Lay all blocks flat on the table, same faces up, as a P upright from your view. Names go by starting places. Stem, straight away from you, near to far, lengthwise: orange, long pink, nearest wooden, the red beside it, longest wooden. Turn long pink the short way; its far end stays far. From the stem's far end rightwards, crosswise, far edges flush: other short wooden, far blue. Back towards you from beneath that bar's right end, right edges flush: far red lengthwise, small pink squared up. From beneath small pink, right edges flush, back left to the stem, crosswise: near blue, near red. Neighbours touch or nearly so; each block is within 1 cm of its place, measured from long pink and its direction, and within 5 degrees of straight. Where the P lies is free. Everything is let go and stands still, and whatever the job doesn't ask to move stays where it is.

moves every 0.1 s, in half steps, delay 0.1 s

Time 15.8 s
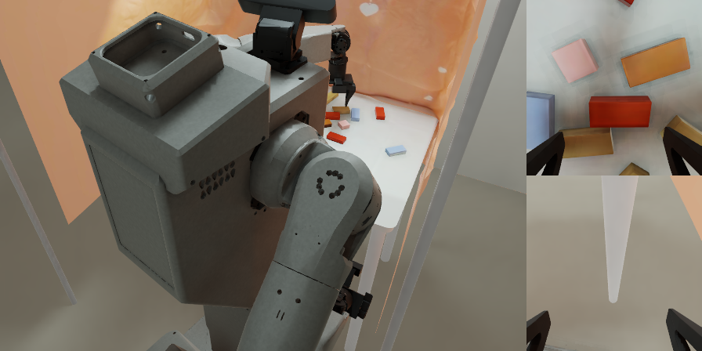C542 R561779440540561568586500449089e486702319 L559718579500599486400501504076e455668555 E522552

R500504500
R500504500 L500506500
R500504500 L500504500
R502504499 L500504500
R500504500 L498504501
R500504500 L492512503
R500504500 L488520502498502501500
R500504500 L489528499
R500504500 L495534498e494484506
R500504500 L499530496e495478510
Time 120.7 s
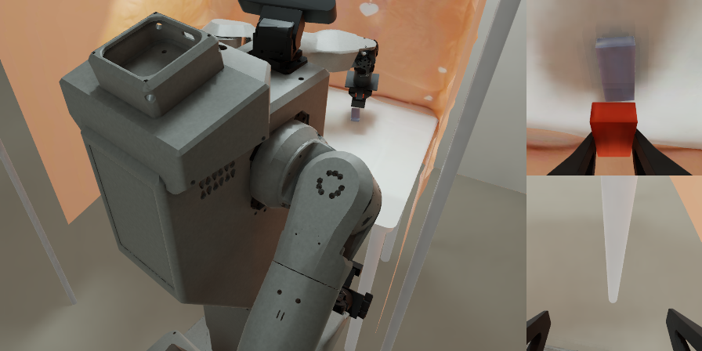C542 R561779440540561568586500449089e486702319 L578716588509594534403500525027e466656557 E522552

L424508512498516501500
L438506517500510500500
L428508518500512500500
L419512524501514502500
L427516515500512500500
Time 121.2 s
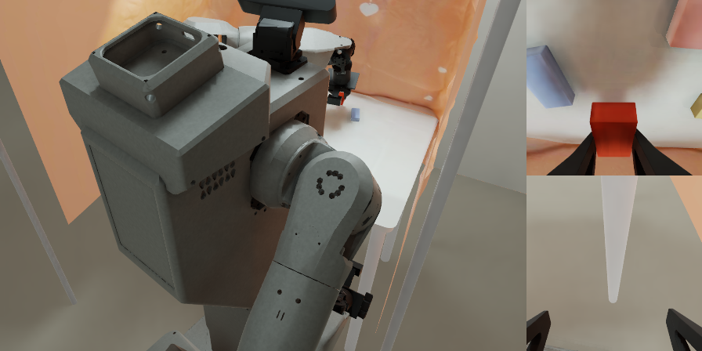C542 R561779440540561568586500449089e486702319 L563717590514594531408501538027e449655559 E522552

L436516518500508500500
L463514509
L479510505
L495506498
L499504498
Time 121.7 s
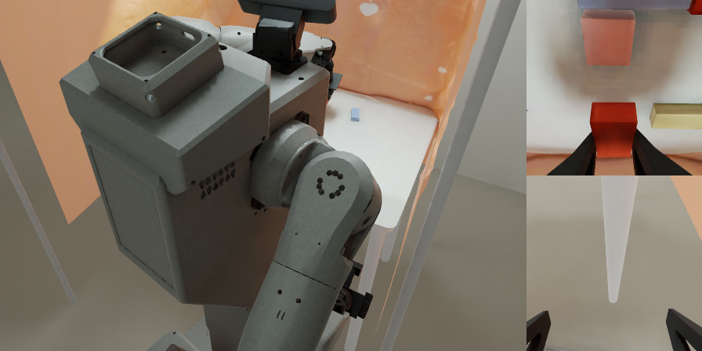C542 R561779440540561568586500449089e486702319 L553719593514594531409501541027e439655559 E522552

L500504500
L500504500
L500504500
L500504500
L501504497
L499504498
L500504500
L500504500
L500504500
L500504500
L499504503
L497516499
L499526496
L496534489
L493534486
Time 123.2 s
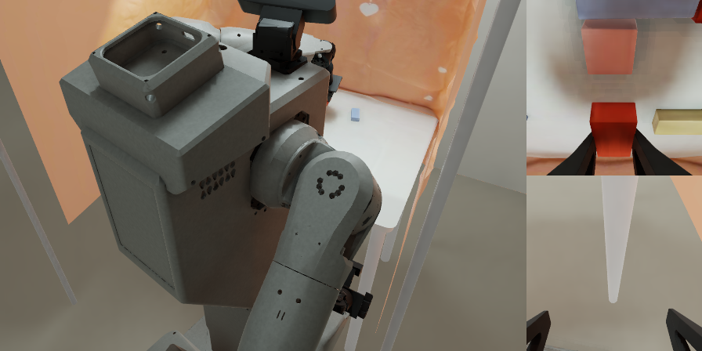C542 R561779440540561568586500449089e486702319 L553722592514594531409500541027e439655559 E522552

L494526487
L496520489
R500504500 L498514494
L500512500e497518497
L500508500502498499514e497516497
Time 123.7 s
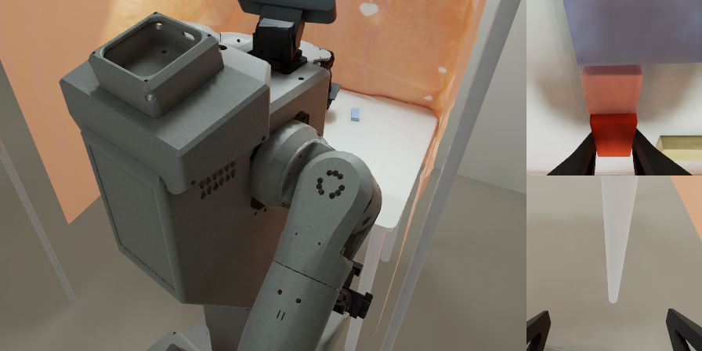C542 R561779440540561568586500449089e486702319 L552727589515594531409500542027e438657558 E522552

L499510498500500500510
L497506499500500500507
hold
hold
hold
hold
R500504500
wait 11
L500490500
L501478502
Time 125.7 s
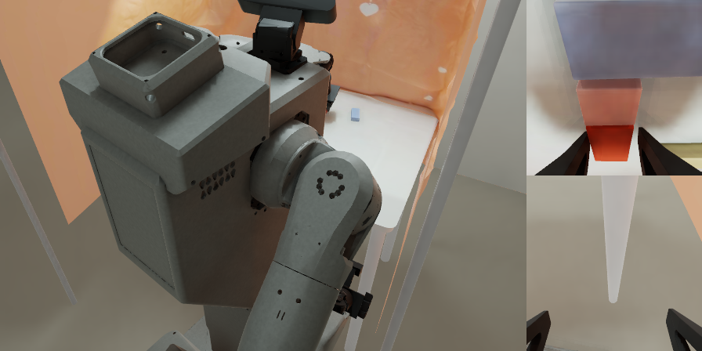C542 R561779440540561568586500449089e486702319 L552727589514594531409500542037e438658558 E522552

L506462500500498500500
L513454500498498501500
L536460494494494502500
L552472491492488503500
L584488480489482504509
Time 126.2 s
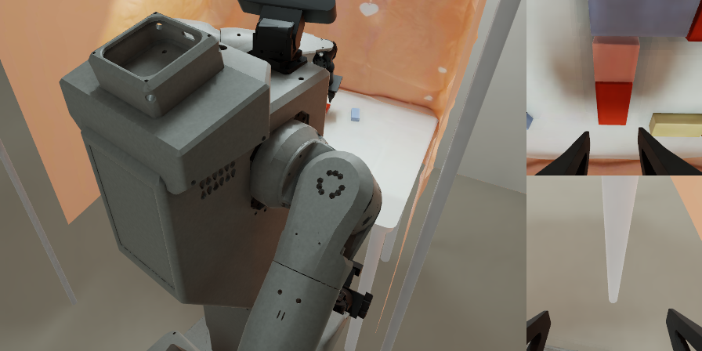C542 R561779440540561568586500449089e486702319 L555718590511595529406500535037e444656558 E522552

L598500473484480503509
L600510472484482503506
L591512475488484502500
R500504500 L564516482491486503500
L546516486492490503500
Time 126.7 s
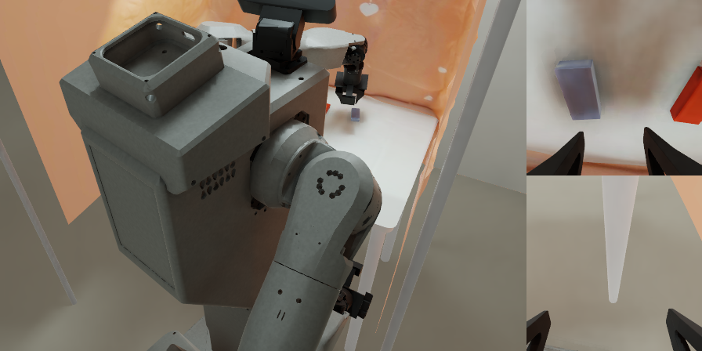C542 R561779440540561568586500449089e486702319 L575718584504598520402500520046e464658557 E522552

L525514493496494501500
L516512497
L508510497
R500504500 L504508499
L501506497
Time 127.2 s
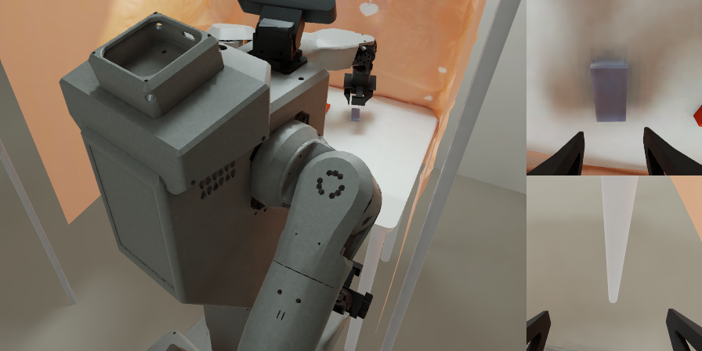C542 R561779440540561568586500449089e486702319 L578719585503598519402500517046e470659556 E522552

L502506495
L501506497
L501506497
L500504500
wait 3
L500504500
L500504500
hold
L500504500
hold
hold
L502514499498498501500
L502526499
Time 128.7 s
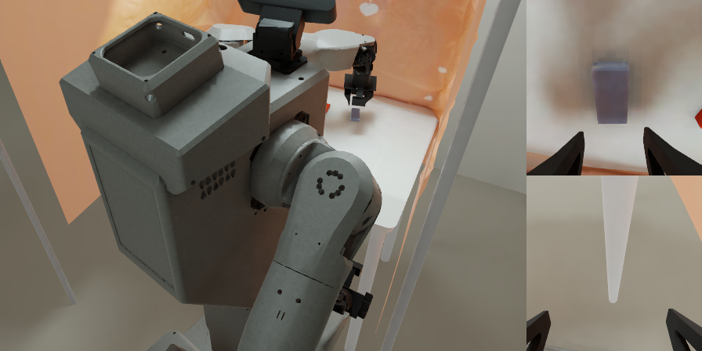C542 R561779440540561568586500449089e486702319 L579720584503598518401500517046e471659556 E522552

L502536499
L502540499
L501534504
L499530504
L499522503
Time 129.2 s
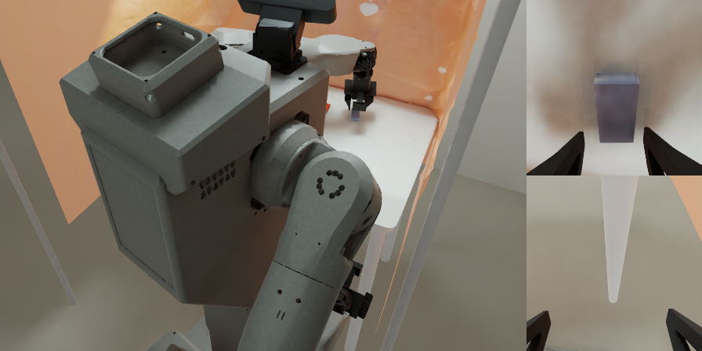C542 R561779440540561568586500449089e486702319 L580726585503598517401500516046e472661555 E522552

L498516501
L498510501500500500495
L500508500500500500495
L500506500500500500492
R500504500 L498506501500500500492
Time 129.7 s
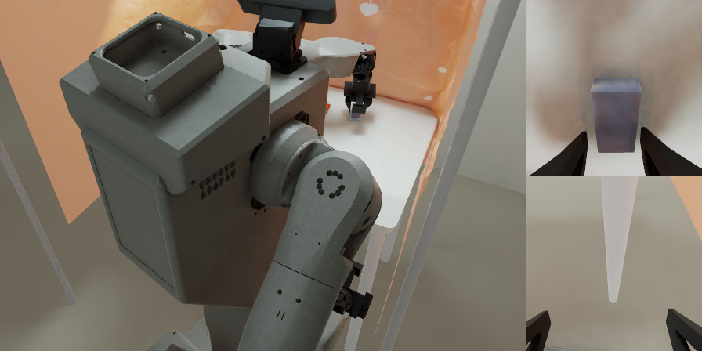C542 R561779440540561568586500449089e486702319 L580727585503599517401500516040e472662555 E522552

L498506501500500500492
L500506500500500500492
L500506500500500500492
L500504500500500500492
L500504500500500500492
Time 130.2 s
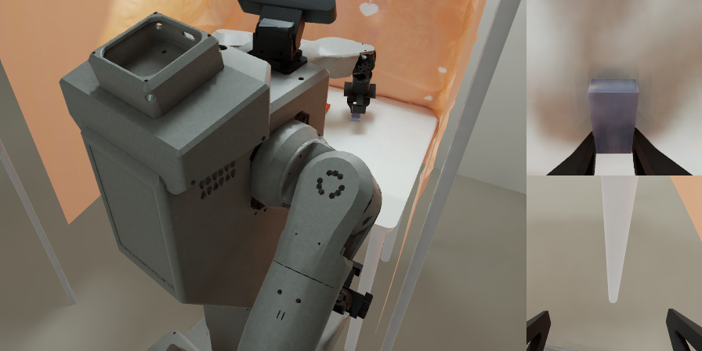C542 R561779440540561568586500449089e486702319 L580727585503599517401500516027e472662555 E522552

R500504500 L500504500500500500495
L500504500500500500495
L498490501500500500506
L498478501
L495462504502496499500
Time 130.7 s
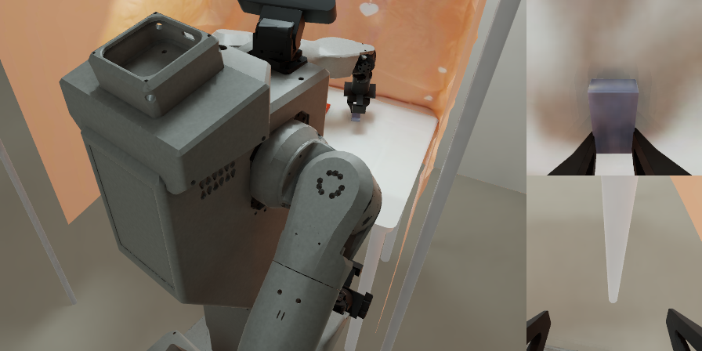C542 R561779440540561568586500449089e486702319 L579727585502599517401500516027e472662555 E522552

L492452507502492499500
L482452517502476499500
R500504500 L471460525500462500500
L453480531500444500500
L442490535499432498500e470488510
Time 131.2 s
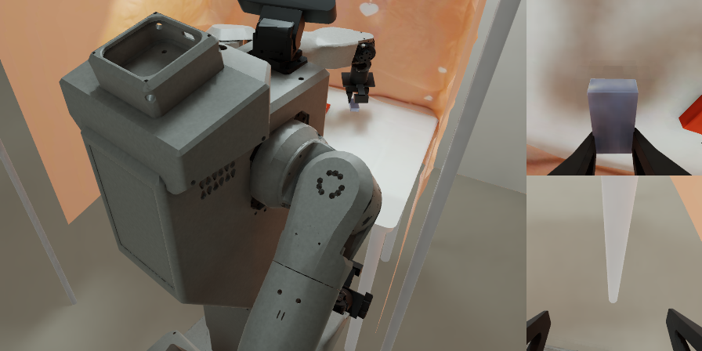C542 R561779440540561568586500449089e486702319 L574717588498598518400500490027e469659556 E522552

L431500539500424500500e463488510
L426500544501420502500
L433498544502422499500
L436500541501424497500
L440508533500434500500
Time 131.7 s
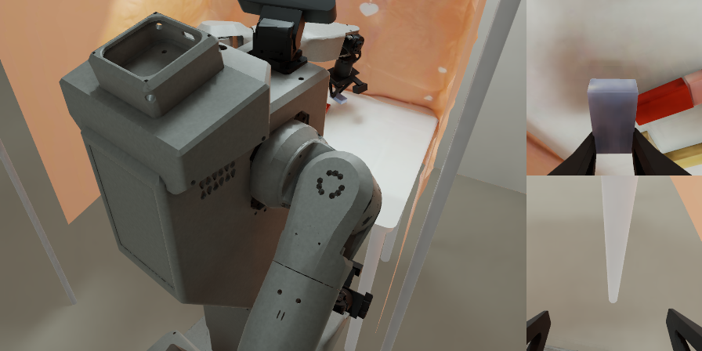C542 R561779440540561568586500449089e486702319 L559717597489598514429502430027e462657558 E522552

L446516527498444501500e477488506
L464516519498460501500e483484506
L474508517500470500500
L491494516501482497500
L494496508501490497500
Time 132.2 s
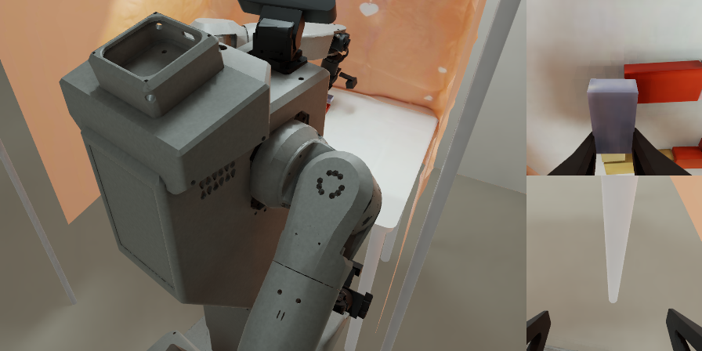C542 R561779440540561568586500449089e486702319 L550721601484598508456500410027e458656559 E522552

L497502503
Le499490503
Le499490504
L501494502
L501492504
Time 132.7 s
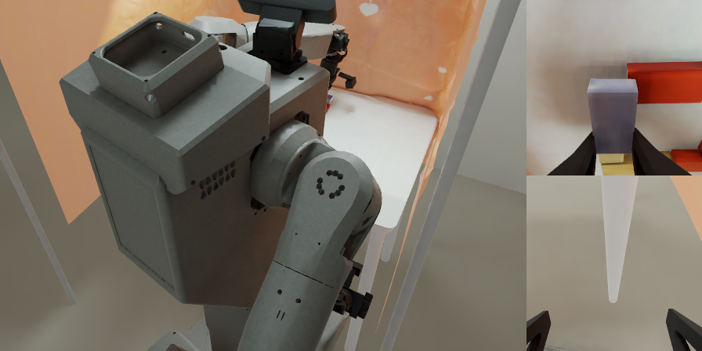C542 R561779440540561568586500449089e486702319 L549722601484598508457500410027e457654559 E522552

L501494502
hold
hold
L498504501
hold
hold
R499504498
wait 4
L507506502
L513510502
L515524499
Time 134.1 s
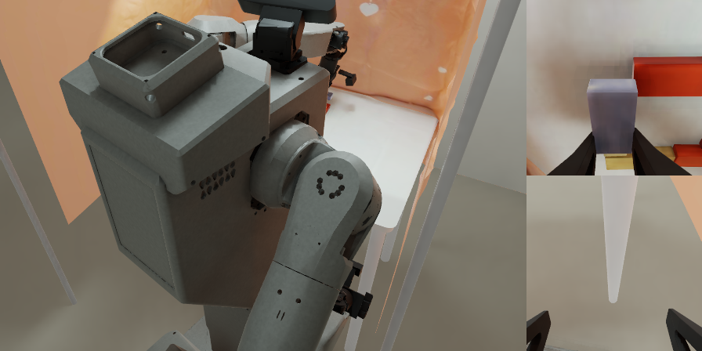C542 R561779440540561568586500449089e486702319 L549720603484598508458501409027e458654559 E522552

L513534495
L501538491
L487538487e494508500
L486530490e490502501
L486518496
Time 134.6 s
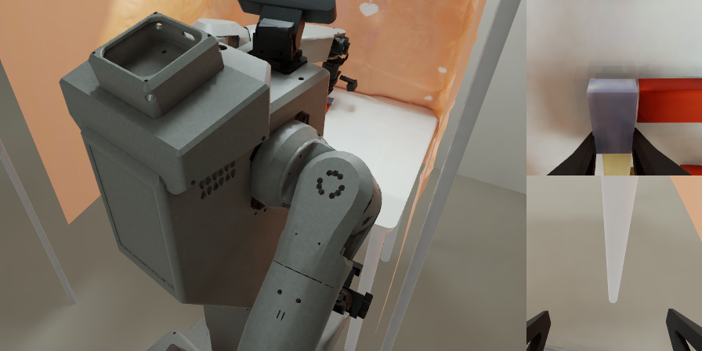C542 R561779440540561568586500449089e486702319 L549727601484598508458500409027e459656558 E522552

L494508502
L498510501
L500508500498500501514
L502506499498500501511
L501506497500500500507
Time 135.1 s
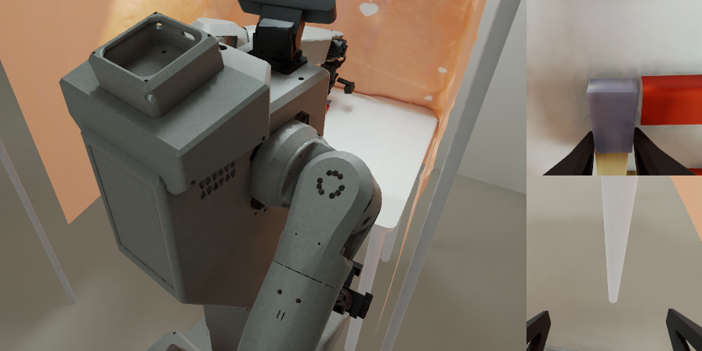C542 R561779440540561568586500449089e486702319 L548727602484598508458501409034e458656559 E522552

L501506497
L501506497
L500504500
L500504500
L502504499
L500504500
L501504497
L499504498
L500504500
L500504500
L500504500
L500504500
L500504500
L500504500
L500504500
L500504500
L500490500
L500476500
L497456497499500498500
L495440498501500496500
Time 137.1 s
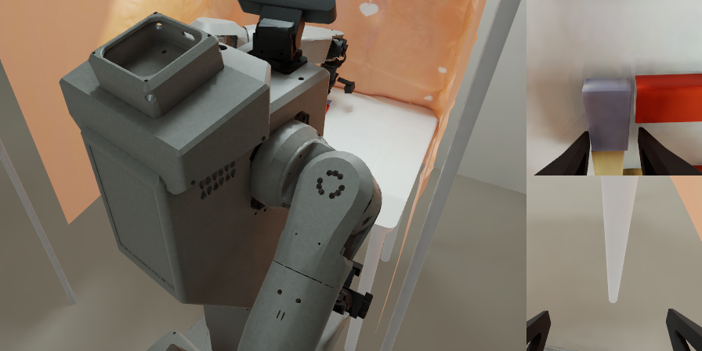C542 R561779440540561568586500449089e486702319 L549725600484599507458499409037e455654559 E522552

L477436493497500491500
L464440487495502485500
L443450471491504480532
L429456465490504476532
L417462457485506474521
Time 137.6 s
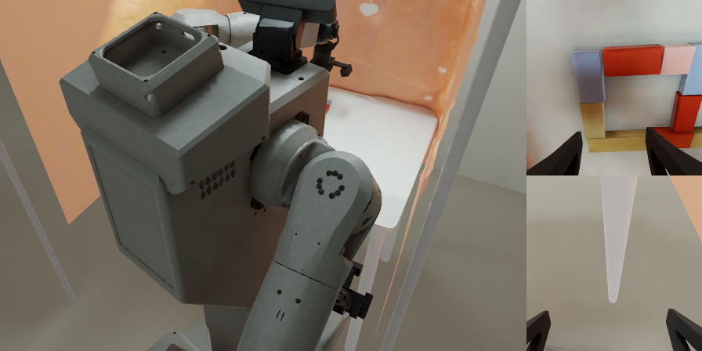C542 R561779440540561568586500449089e486702319 L543708594499600502454501411065e440650559 E522552

L409464451482506472500e359492479
L410462449482506472500e361490472
L412454448484506472500e363490465
L420456453486506473500e379492462
L426468458486504477500e393492461
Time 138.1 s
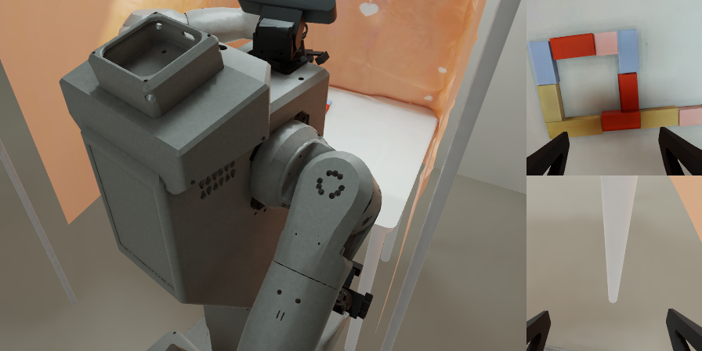C542 R561779440540561568586500449089e486702319 L527698583521597489449501414069e415648555 E522552

L441484470488502485500
L458492483495502491500
L480498490
L490498491497502497500
L497500497
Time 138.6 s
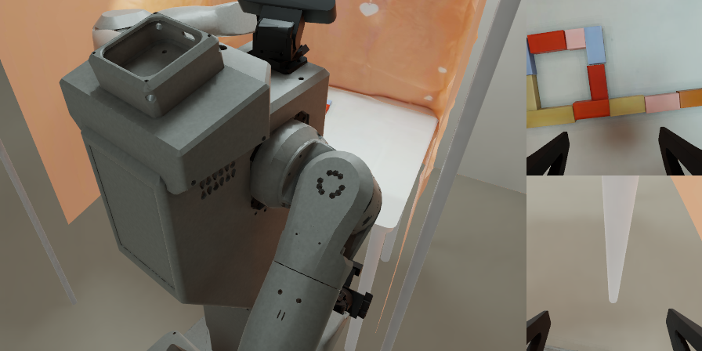C542 R561779440540561568586500449089e486702319 L518694578529594483448500414069e401646549 E522552

L497502499
L498504501
hold
L498504501
hold
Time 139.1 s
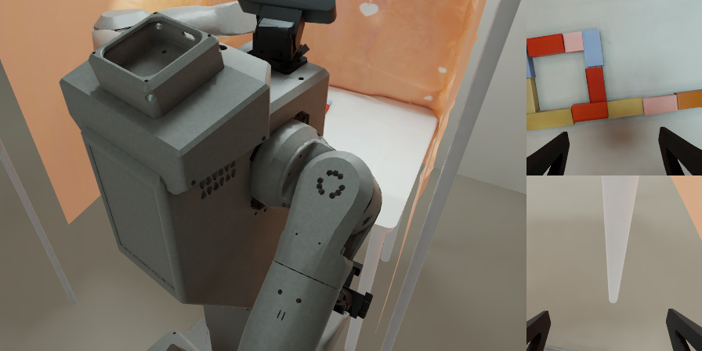C542 R561779440540561568586500449089e486702319 L518694578529594482448500415069e401646549 E522552

hold
hold
hold
hold
hold
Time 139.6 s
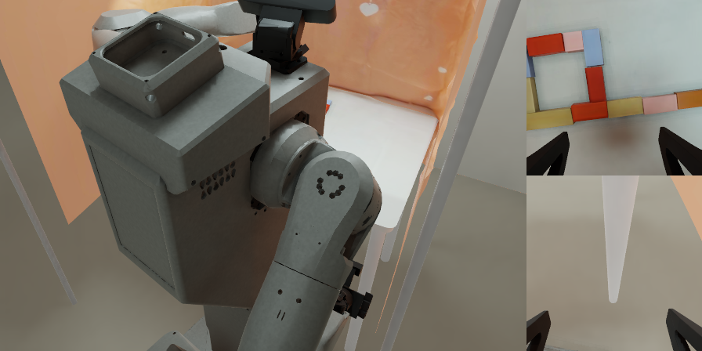C542 R561779440540561568586500449089e486702319 L518694578529594482448500415069e400646549 E522552

hold
hold
hold
hold
hold
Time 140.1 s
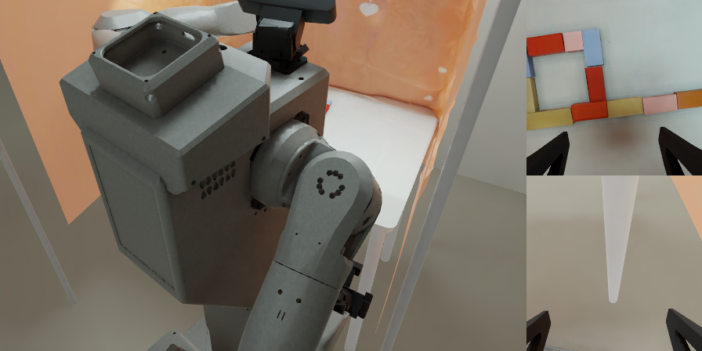C542 R561779440540561568586500449089e486702319 L518694578529594482448500415069e400646549 E522552

R500504500
done
